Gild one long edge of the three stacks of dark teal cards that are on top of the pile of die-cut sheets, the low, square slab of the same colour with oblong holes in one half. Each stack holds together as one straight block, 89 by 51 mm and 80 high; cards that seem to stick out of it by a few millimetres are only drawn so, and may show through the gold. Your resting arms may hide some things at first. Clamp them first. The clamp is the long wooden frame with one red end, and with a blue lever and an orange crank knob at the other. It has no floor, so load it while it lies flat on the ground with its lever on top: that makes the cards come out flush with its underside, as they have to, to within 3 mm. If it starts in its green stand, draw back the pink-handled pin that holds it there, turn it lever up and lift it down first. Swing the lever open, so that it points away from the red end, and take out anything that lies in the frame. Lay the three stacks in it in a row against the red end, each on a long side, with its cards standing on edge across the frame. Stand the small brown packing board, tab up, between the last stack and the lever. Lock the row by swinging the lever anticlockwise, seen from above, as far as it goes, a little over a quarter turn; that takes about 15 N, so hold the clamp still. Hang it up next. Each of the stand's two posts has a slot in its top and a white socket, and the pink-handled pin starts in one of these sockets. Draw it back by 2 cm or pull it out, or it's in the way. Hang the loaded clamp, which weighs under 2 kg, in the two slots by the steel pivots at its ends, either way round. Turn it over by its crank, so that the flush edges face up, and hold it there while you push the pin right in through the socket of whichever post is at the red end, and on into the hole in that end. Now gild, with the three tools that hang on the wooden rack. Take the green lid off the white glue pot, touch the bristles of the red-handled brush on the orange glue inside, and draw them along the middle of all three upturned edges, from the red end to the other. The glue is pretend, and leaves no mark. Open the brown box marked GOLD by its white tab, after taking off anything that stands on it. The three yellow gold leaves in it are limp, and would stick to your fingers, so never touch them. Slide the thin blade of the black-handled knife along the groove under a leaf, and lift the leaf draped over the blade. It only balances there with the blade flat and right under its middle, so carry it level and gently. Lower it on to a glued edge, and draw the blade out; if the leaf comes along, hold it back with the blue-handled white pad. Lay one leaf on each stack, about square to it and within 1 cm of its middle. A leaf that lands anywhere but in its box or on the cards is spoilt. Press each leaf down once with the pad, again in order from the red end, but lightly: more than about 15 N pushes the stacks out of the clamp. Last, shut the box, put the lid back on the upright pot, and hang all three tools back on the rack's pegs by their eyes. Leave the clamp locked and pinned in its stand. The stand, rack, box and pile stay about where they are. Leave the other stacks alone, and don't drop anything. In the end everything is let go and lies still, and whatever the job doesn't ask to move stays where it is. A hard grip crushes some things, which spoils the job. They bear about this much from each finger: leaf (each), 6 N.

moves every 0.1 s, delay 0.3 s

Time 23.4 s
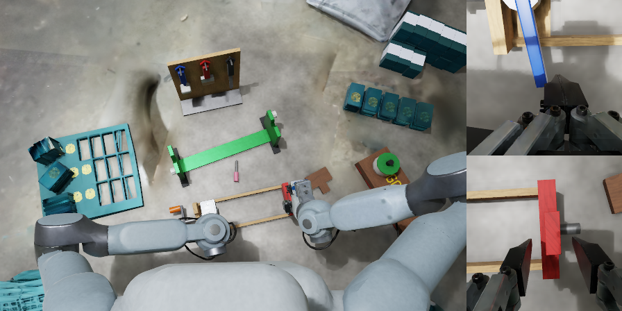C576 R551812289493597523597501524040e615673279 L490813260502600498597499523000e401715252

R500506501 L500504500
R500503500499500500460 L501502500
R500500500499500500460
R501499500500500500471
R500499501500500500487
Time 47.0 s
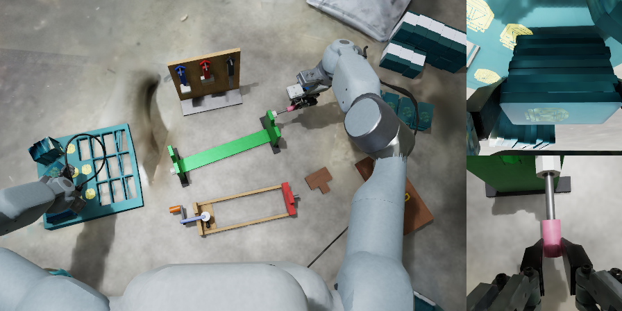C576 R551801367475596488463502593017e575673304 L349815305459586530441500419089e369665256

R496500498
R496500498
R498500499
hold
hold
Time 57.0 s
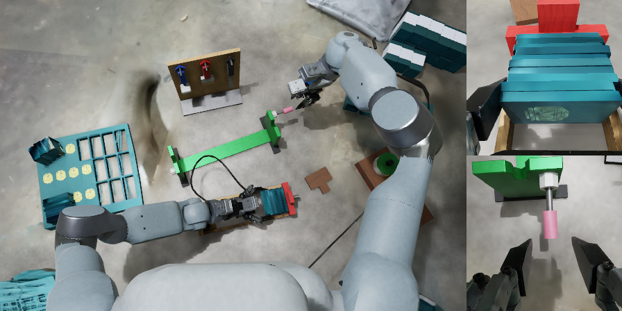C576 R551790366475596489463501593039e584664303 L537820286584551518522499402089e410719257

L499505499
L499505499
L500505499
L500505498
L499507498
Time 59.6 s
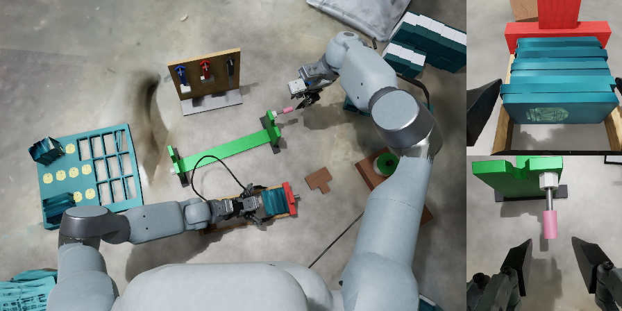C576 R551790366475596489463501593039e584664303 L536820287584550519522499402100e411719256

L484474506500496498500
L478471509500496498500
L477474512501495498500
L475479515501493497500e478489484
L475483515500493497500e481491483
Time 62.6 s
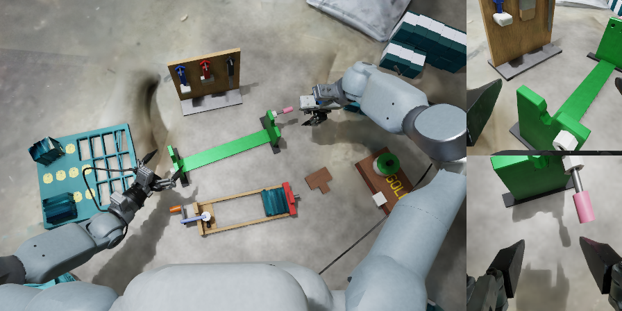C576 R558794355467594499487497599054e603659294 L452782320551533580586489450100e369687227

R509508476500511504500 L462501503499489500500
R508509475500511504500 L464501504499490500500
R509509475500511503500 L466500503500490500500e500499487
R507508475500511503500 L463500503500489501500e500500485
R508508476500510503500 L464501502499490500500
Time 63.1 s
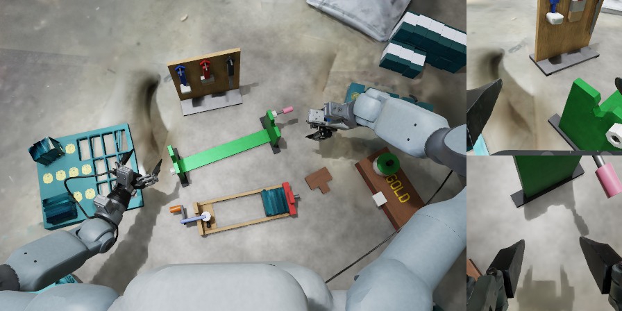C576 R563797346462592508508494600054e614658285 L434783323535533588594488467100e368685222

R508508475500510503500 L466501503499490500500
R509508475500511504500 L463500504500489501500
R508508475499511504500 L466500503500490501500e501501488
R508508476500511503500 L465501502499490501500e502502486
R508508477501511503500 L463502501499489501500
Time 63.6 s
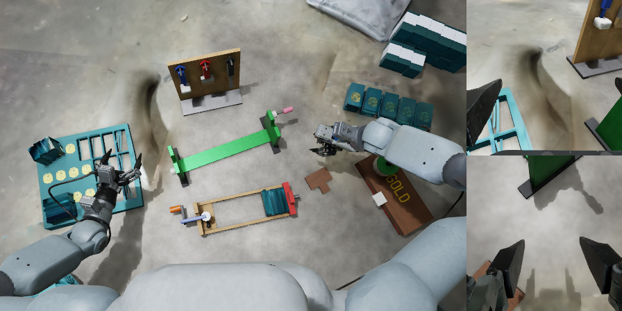C576 R568800335460590518528493596054e623659274 L416783326517533593598488486100e367684218

R508508476500510504500 L465502501500490501500
R508508476500511503500 L465504500500490501500
R509508477500511503500 L464505499499489501500e505507487
R507508475500510504500 L466505498499490501500e506509485
R510508477500511503500 L465506496500489502500
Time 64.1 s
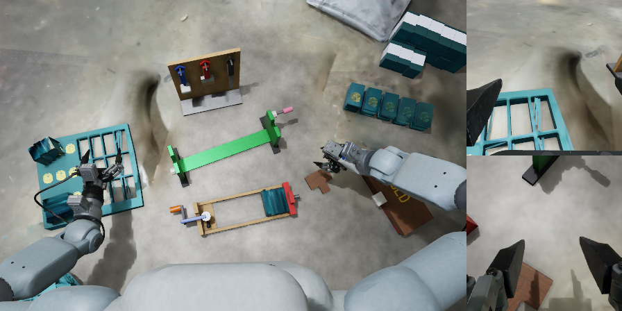C576 R573804325460587528547493588054e629661265 L398783328499534594599489505100e368685214

R510509475500511503500 L463508494499489502500
R508508476500511503500 L467509494499490501500
R509509475500511503500 L466509492500490502500e510514486
R509508475500511504500 L467512490500490502500e514518482
R510509475500510503500 L466514487499490502500
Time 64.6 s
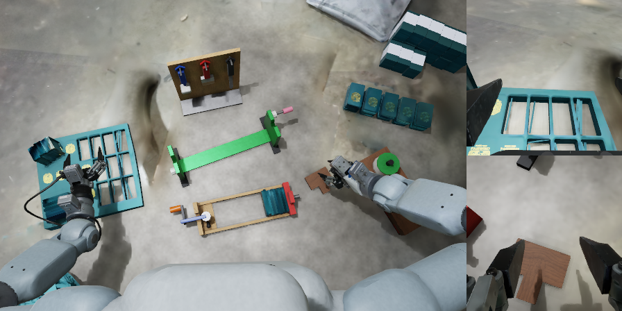C576 R578807315462585538564495577054e632662257 L380787328480535592597491524100e370689210

R511509476500510503500 L466513488499490503500
R510509475500511503500 L468514487499490503500
R511509475500511503500 L471514487499491502500e516518487
R506514480499509503500 L469514488499491502500e519521486
R505519486499507502500 L467515487499490502500
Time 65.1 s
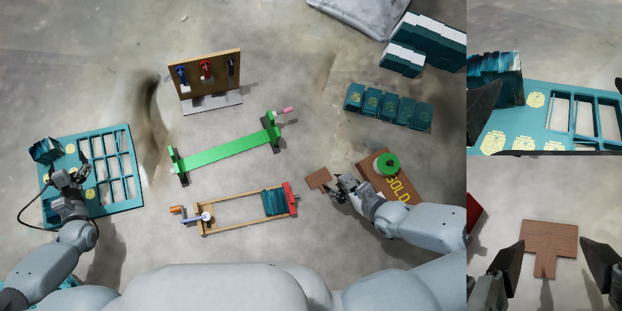C576 R583810305466581547578497562054e633665252 L364793323463535586591495541100e375695205

R503519491500506501500 L470514489499492502500
R503513494500503500500e498513497 L481509494500495502500
R500511498e498511497 L488510501e516517497
R500511503 L492513505e519520498
R498511503 L490513503
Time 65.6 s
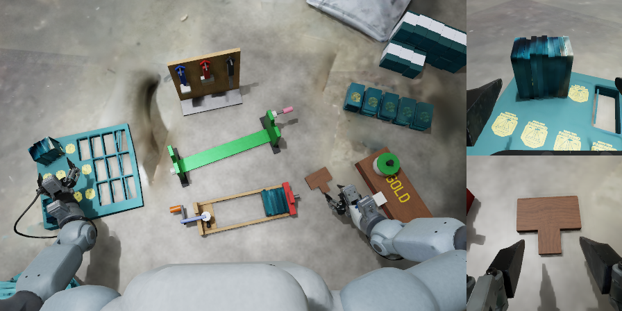C576 R586817299470580552586500550054e632671252 L350800318450534579584499554100e382704202

R498509502 L490509504
R499508501 L494508504
R499507501 L496507503499499500500e511510501
R499506501 L497507502e512511500
R499505501e499506496 L496506502
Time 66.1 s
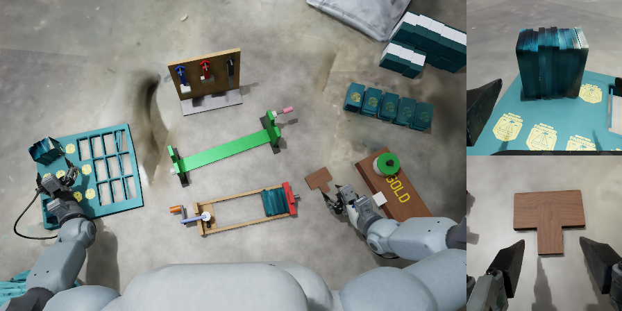C576 R585821300470580552587500550054e630675253 L346805320449533579584499555100e388710203

R499506501e500506495 L494506502
R500505500 L496505503
R500503499 L498502501
R499502499 Le505504498
R500502499 Le505503498
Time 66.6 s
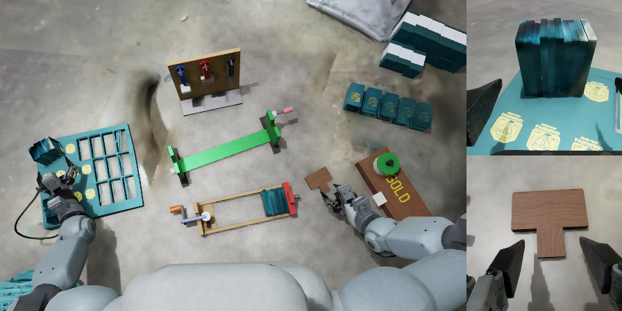C576 R585824301470580552587500550054e629678252 L344809322448534578583499556100e392714204

R500501499
hold
hold
hold
hold
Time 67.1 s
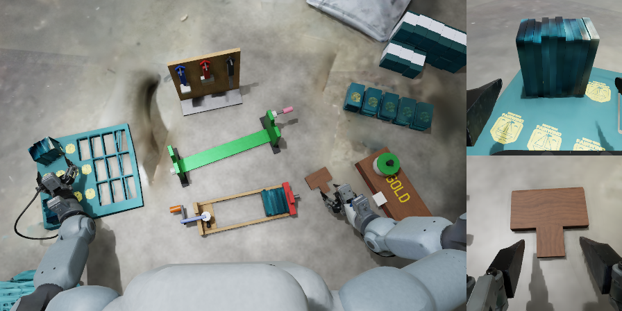C576 R585824301470580552586500550054e629678253 L344809322448534578583499556100e393715204

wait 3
L496504508
L492508514
L492505511501499501500
R500505500 L492505508
R499508500 L493506508
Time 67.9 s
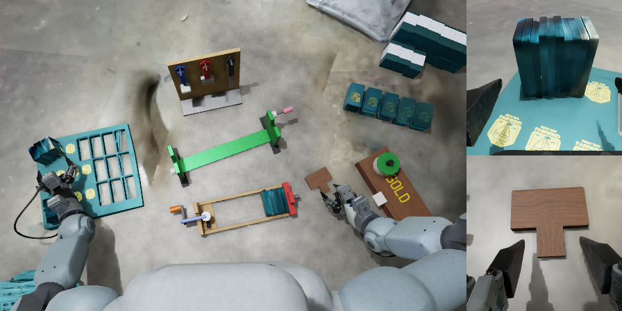C576 R585824301470580552586500550054e629679253 L344810324448534579583499555100e394716206

R499509501 L491504509e509508510
R500505501 L494503505e508507505
R500504501e500505495 L494502503
R499504501e500506494 L494501504
R501505501 L494502506
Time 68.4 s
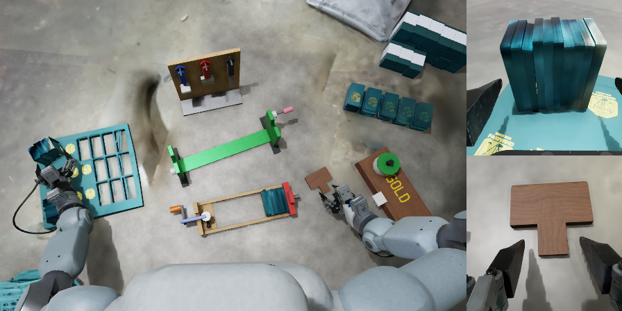C576 R584827301470580551586500550054e628681253 L341812329448533579583499555100e397720212

R501505501 L494503505
R499505502500501500500 L494503505
R499504502 L496502504
R500502501501500500460 L498501502500500500460
R501501501501500500460 L500501501500500500460e504503500
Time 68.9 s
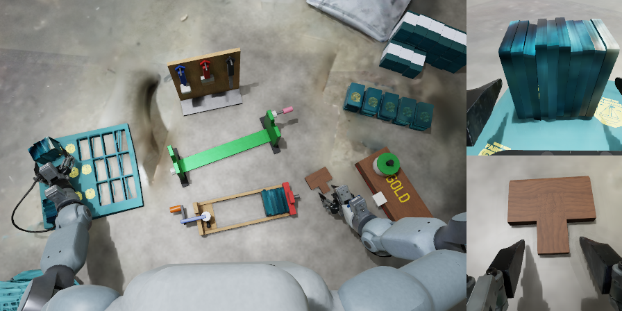C576 R584829301470580551587500550054e628683252 L338813331448533578583499556100e399721215

R500500501500500500460 L500501500500499500460e504503499
R500500501500500500471 L499501499500499499460
R500500501500500500471 L500501499499500500460
R500500501500500500471 L500501499499500500460
hold
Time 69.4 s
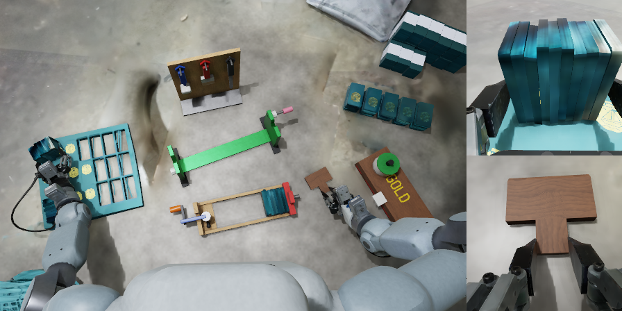C576 R584830301470580552587500549030e627684252 L338814332447533578583499556080e400722217

hold
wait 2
L503486499499501499490
L505472498497501499490
L506459501498501499490
L507465508
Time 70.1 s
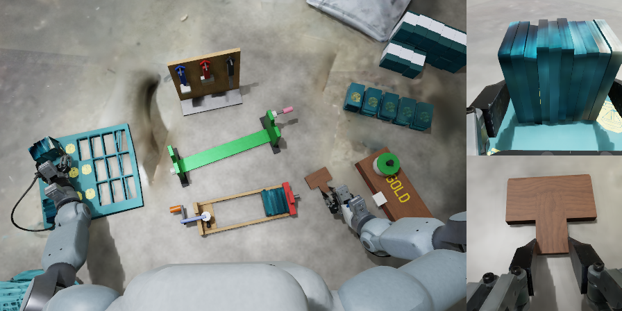C576 R584830301470580552587501549030e627684252 L338814332448535578583500556080e399721215

L518473506496504497490
L527479500488505495490
L518477504493504497490
L523478508494505496490
Re502501494 L528485499487505494490
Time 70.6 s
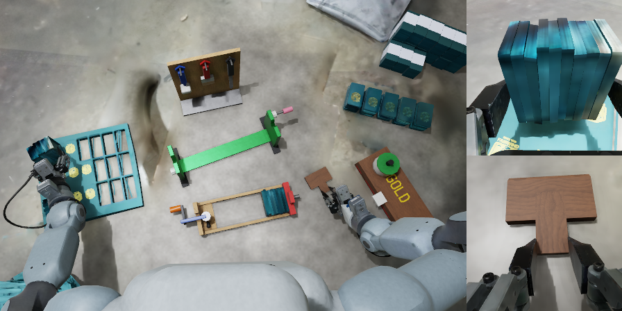C576 R584830301470580552587500549030e627684252 L343804328451546574584503554080e389712204

Re502501493 L533479502486506494490
L535475505487507494490e486482499
L535478503487507494490e489486502
L533479502487506494490
L532480502488505494490
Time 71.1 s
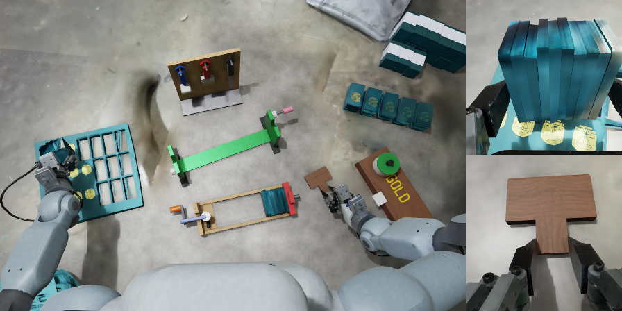C576 R584830301470580552587500549030e627684251 L357798326463568563589507545080e380700200

L533480503490504495490
L533483502491504495490
L534485500491504495490e487486519
L532486499492503496490e485484521
L532488497492503497490
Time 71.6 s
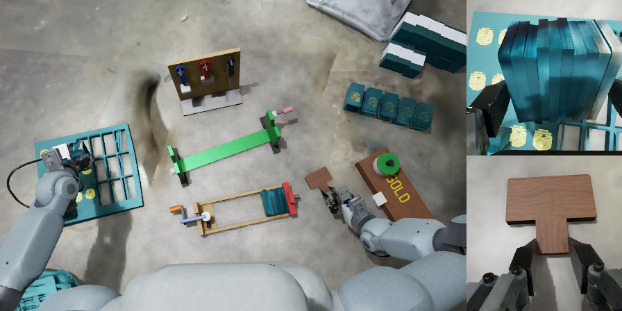C576 R584830301470580552587500549030e628684251 L375793321476586545593507535080e376696203

L535491495492503496490
L534491496494502497490e496498516
L533492496495501497490e494494518
Re502501494 L533493494494502497490
Re502501494 L534494493495501497490
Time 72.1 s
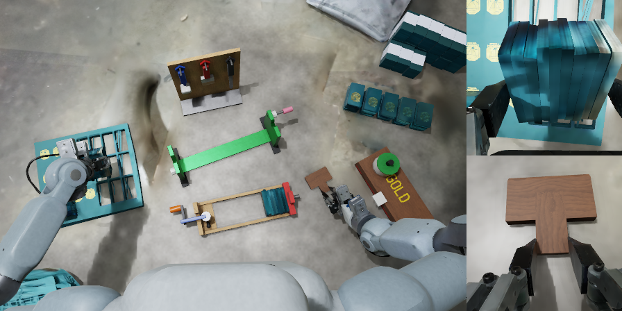C576 R584830301470580552587500549030e628684250 L392790315485595529595506530080e373694211

L534495494496500498490e499501514
L534496492496500498490e497497517
L532495492496501498490
L533496492496501498490
L535497492497500497490
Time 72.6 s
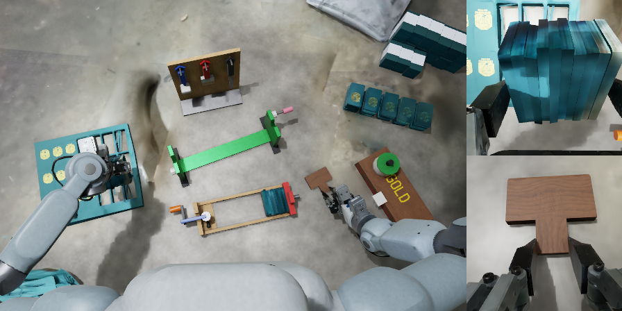C576 R584830301470580552587500549030e628684249 L409789309490598517596505529080e373695217

L535497492497500497490e500500518
L534496491496500497490e498497522
L531496491496500499490
L533497491496500498490
L537497490496500497490e505505520
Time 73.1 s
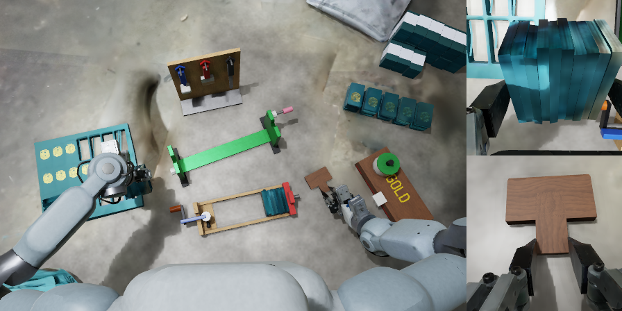C576 R584830301470580552587500549030e628684249 L426789301495600508596503528080e375697224

L534497492496500497490e503501523
L532497491496500498490
L533497491496500498490
L535498490496500497490e509506521
L534498491496500497490e507502525
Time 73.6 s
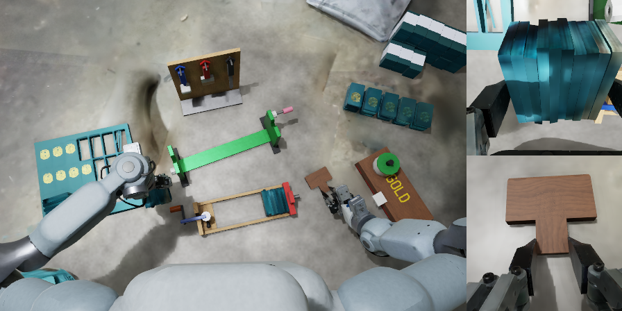C576 R584830301470580552587500549030e628684249 L442789294498600498596502528080e378700232

L533500492496500498490
Re501501495 L534502493496500498490
Re501501494 L534504493496500498490e512504527
L533505495497500499490e513503528
L533507497498500499490
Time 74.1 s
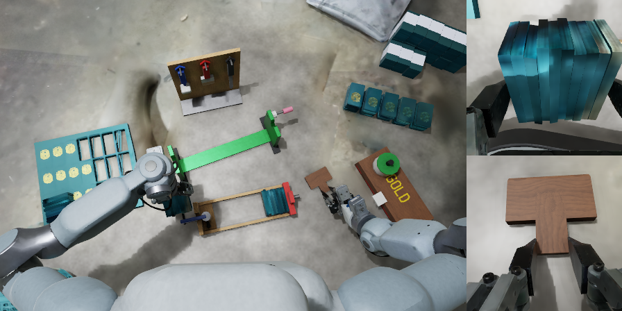C576 R584830301470580552587500550030e628684249 L460789287502599489596501527080e384705241

L534508496498500499490
L532510497498500499490e519506523
L533511499e519503527
L531513502500501500490
L532515502
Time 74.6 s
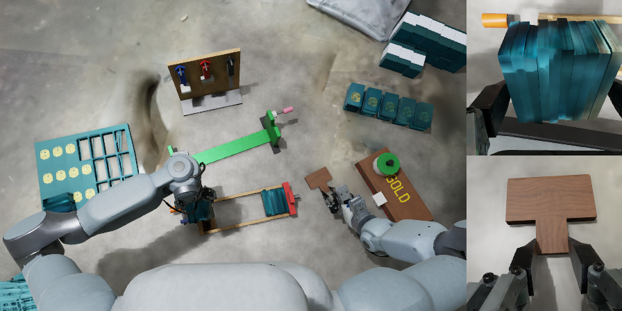C576 R584830301470580552587500549030e628684248 L477793282505598483596500527080e393710251

L531517503499500500490e524504523
L530518504499500500490e524500526
L527519508501501501490
L527520508502501501490
R500486500 L526518506e525501519
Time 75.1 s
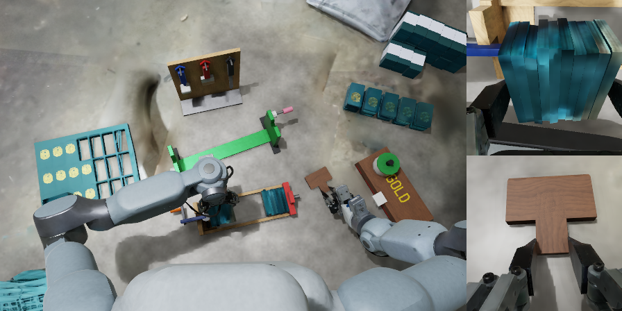C576 R584830301470580552587500549030e629684247 L494800280506598481597499525080e405713261

R500475500 L521516505e520496520
R499472503 L514513509502501501490
R496483502 L508507507
R497487502 L508505505
R499486501 L509505505e509493515
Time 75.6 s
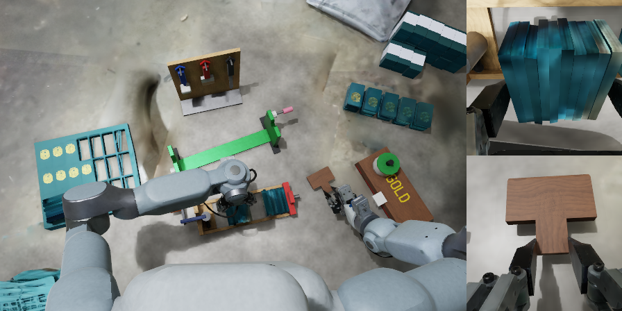C576 R585824300471580552587500549030e631680246 L507810282505598482597500523080e417714269

R500486502 L510505504e509491517
R498488502 L506504507
R498490502 L505503506
R499491502 L506503504
R500492502 L506503504501500500490e507494510
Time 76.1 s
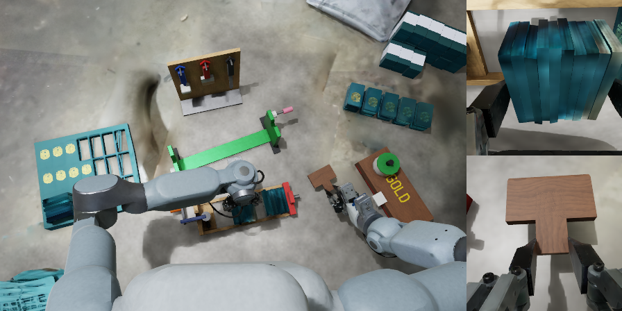C576 R584817301470580552587501549030e634674243 L511813282504598482597500522080e422713274

R499492502 L506503504e507493512
R499492502 L504502506
R499495503 L503500505
R500498503 L502499504
R500499503 L502498504
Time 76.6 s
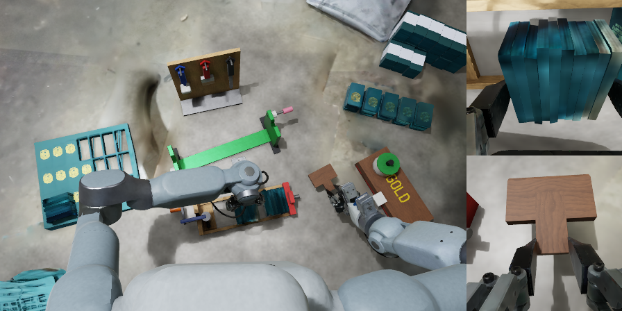C576 R584814300470580551587501549030e635671242 L513815283504598483598500522080e425712276

R500499502 L502498504
R500499502 L502498503
R500499502 L502498503
R500499502 L501499503
L501499502
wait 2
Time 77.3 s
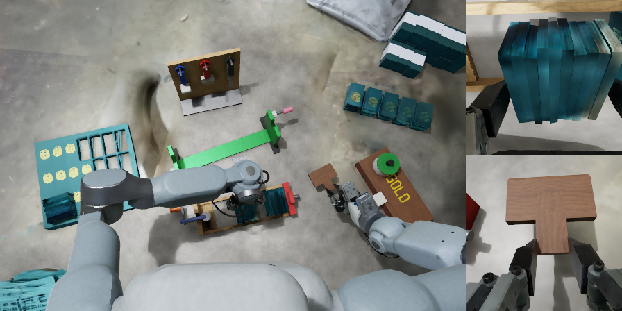C576 R584813301470580552587501549030e635670242 L514815283504599483597500522080e426712277

hold
L502502501
L504504501
L504505501
L503506500
L503507499e506497505
L502507499e505497506
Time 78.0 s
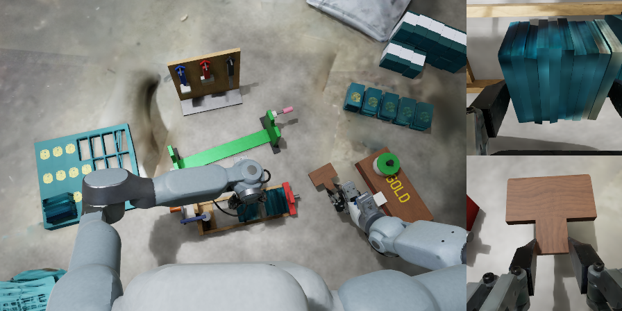C576 R584813301470580552587500549030e635670242 L515816284504599484597499523080e427712277

L499507500
L497508501
L498508499
L499507496
L500507494
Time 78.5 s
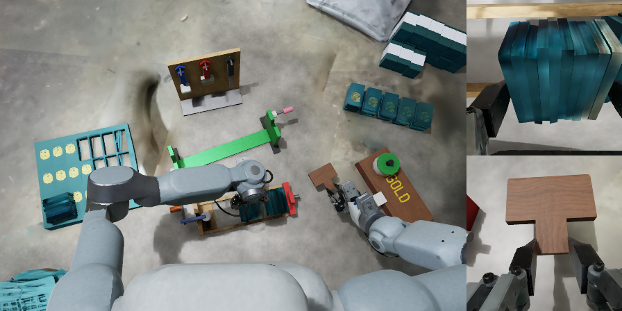C576 R584813301470580552587500549030e635670242 L517818284505599484597499523080e429712278

L500506494497501500490
L499505496495501499490
L498505500494500499490
L498506501492500498490
L498507502492500498490
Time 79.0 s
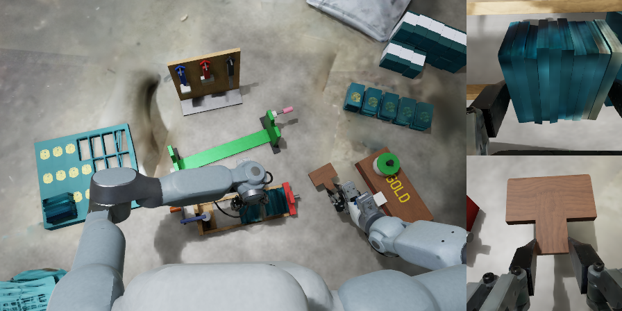C576 R584813301470580552587500549030e635670242 L517821283505598481598499522080e431712278

L497507502493499499490
L498507502495499500490e506508493
L498507502497500500490e506509491
L499507499
L498506499
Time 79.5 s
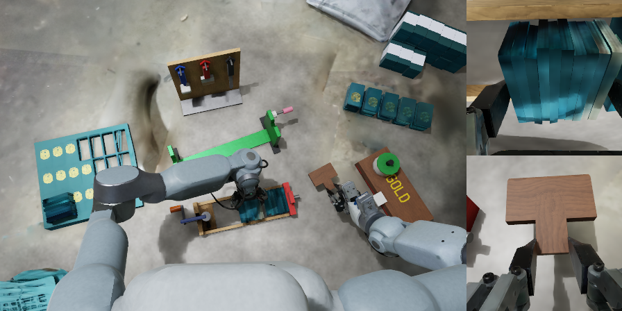C576 R584813301470580552587500549030e635670242 L517823284508595469597499522080e433713278

L499505499
L500505499
L500500500
hold
hold
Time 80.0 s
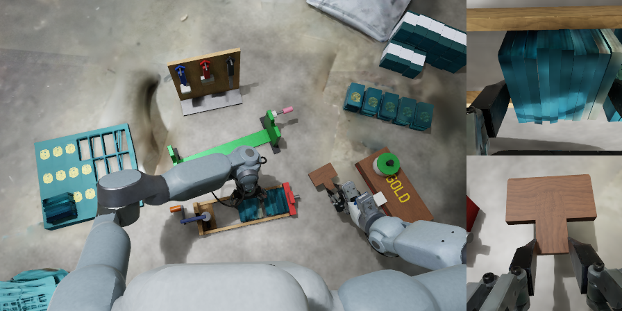C576 R584813301470580552587500549030e635670242 L516826285508594467597500522080e435715276

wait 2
L500501500500500500514
L500501499500500500509
L500500499500500500507
hold
L499495500
